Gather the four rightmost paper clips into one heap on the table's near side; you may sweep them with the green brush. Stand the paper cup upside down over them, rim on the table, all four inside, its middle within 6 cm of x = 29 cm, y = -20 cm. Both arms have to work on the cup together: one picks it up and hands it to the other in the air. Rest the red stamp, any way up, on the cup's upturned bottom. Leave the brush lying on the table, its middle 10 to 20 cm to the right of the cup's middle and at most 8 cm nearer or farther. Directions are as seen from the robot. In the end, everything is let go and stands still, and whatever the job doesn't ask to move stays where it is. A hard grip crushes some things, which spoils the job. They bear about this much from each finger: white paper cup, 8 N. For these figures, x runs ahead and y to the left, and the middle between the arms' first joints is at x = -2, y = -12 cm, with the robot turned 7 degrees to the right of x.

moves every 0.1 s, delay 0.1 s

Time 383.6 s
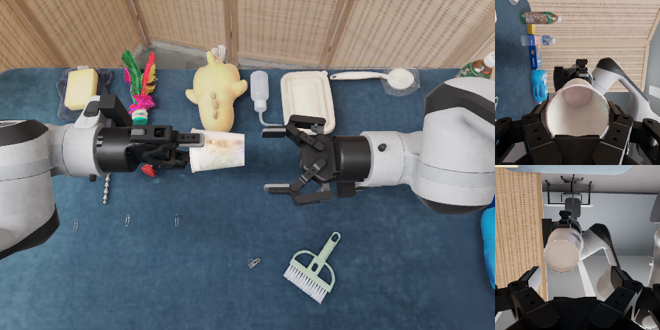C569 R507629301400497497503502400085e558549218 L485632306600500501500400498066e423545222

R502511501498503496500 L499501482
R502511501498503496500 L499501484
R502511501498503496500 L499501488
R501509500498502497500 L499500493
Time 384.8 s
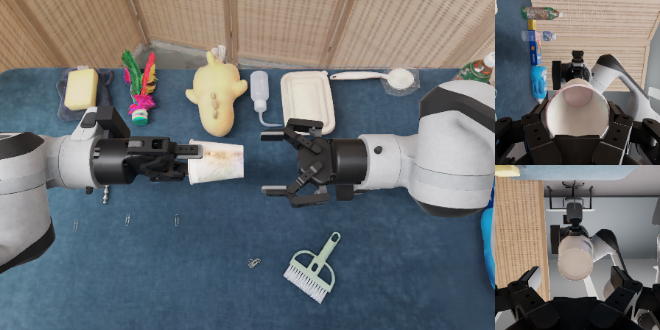C569 R507632301400500499501500400085e557549217 L485632301600500501500400500066e424544218

L500501502
L500501502
hold
hold
hold
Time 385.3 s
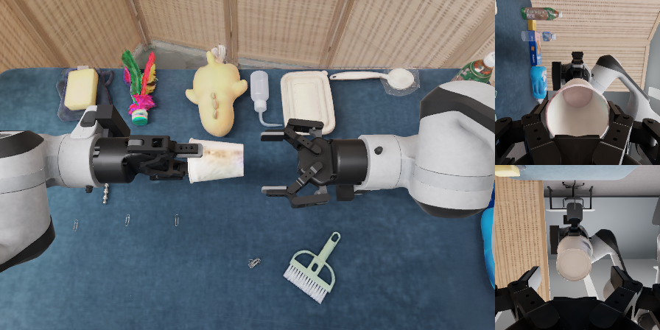C569 R507632301400500499501500400085e557549217 L485631301600500501500400500066e424544219

hold
hold
hold
hold
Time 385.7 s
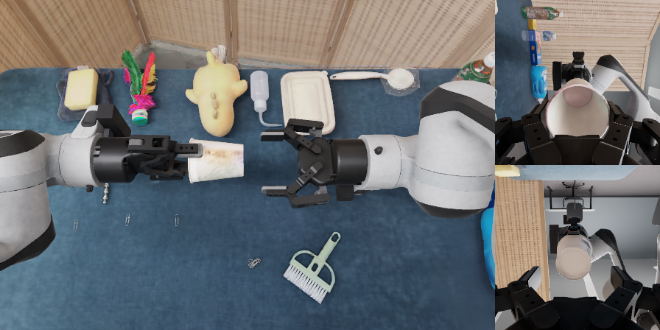C569 R507632301400500499501500400085e557549217 L485632302600500501500400501066e423544219

hold
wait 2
R491501502
R482502503
R473502503
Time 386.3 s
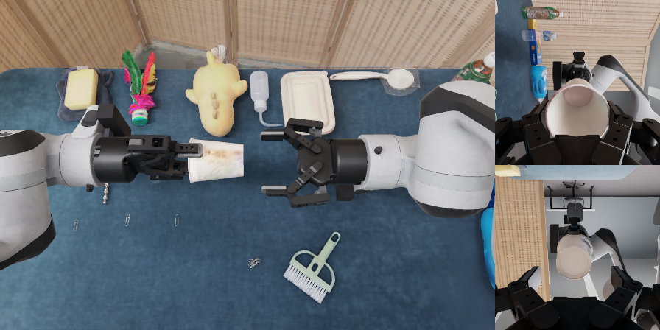C569 R506632302400500500500500400085e557549217 L485632302600500501500400501066e423544220

R466503501
R463502500
R463502499
R469501499
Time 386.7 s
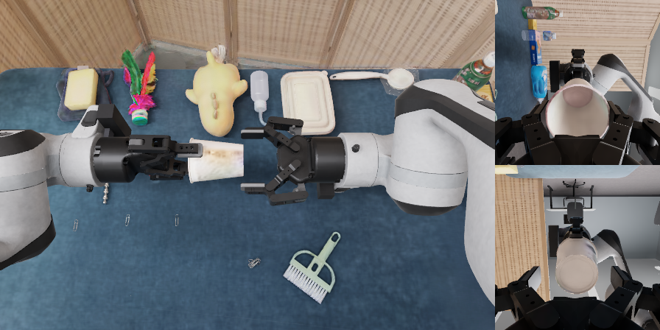C569 R497633303400500500500500400085e555549218 L485632302600500501500400501066e423544220

R475500499
R481500499
R484499499
R490499499
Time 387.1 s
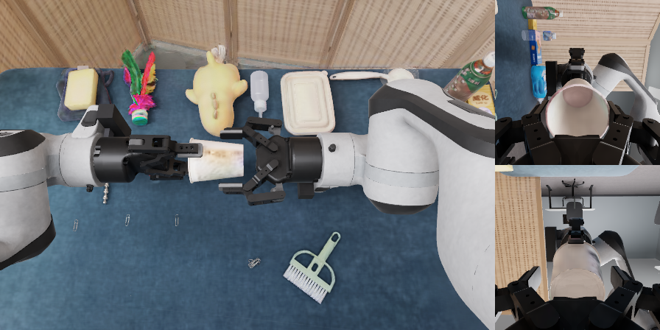C569 R489633303400500499501499400085e553549218 L485632302600500501500400501066e423544220

R494499499
R497499498
R498499499
R499499498501500500476
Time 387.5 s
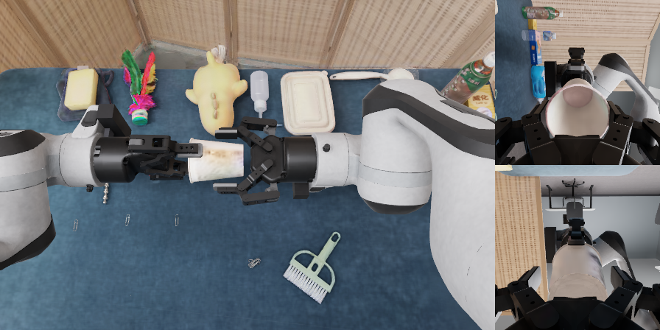C569 R487633303400500499501499400085e552549218 L485632302600500501500400501066e423544220

R499499498501500500476
R499499498501500500479
R499499499501500500489
hold
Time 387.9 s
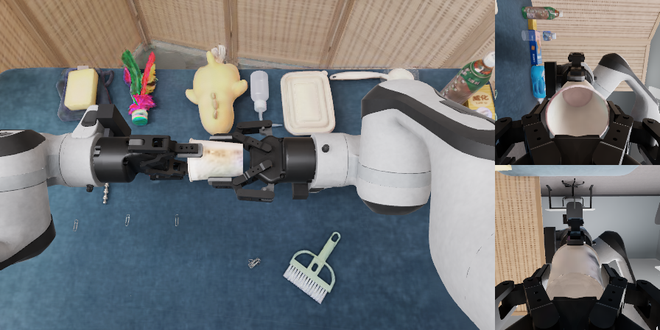C569 R487633302400500499501499400061e552549218 L485632302600500501500400501066e423544220

hold
hold
hold
hold
hold
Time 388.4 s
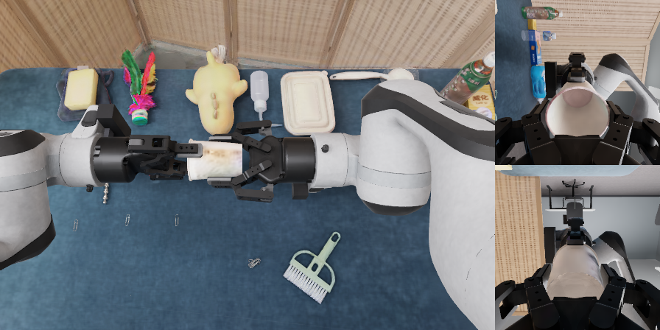C569 R487633302400500499501500400061e552549217 L485632302600500501500400500066e423544220

hold
hold
L501500500500500500519
L501500500500500500519
L500500500500500500516
